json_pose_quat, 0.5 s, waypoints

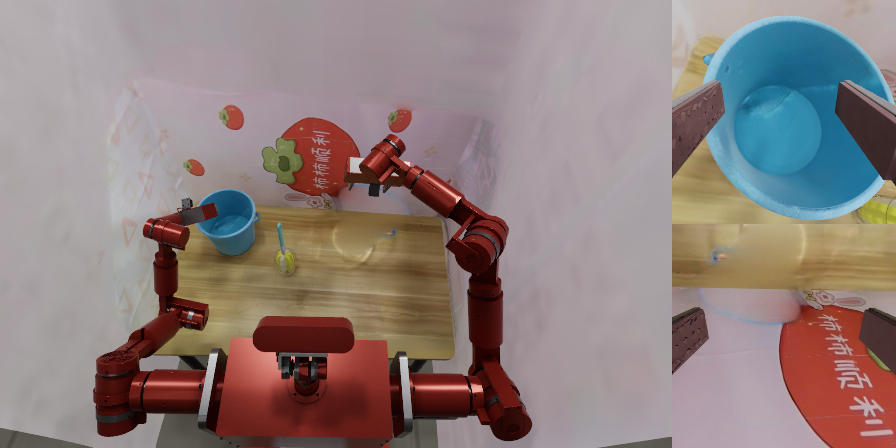R 563 -141 391, 37 9 -92, -1 100 10, 94. L 581 370 229, 69 -12 -71, 13 -95 28, 67. Camera -159 -37 1264, 56 -1 -83, 1 -100 2
{"right": {"position": [0.563, -0.141, 0.391], "rotation": [0.191, 0.003, 0.980, 0.048], "gripper": 0.094}, "left": {"position": [0.581, 0.370, 0.229], "rotation": [0.110, 0.918, 0.112, 0.364], "gripper": 0.067}}

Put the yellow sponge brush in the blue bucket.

{"left": {"position": [0.560, 0.255, 0.261], "rotation": [0.186, 0.880, -0.208, 0.385], "gripper": 0.068}}
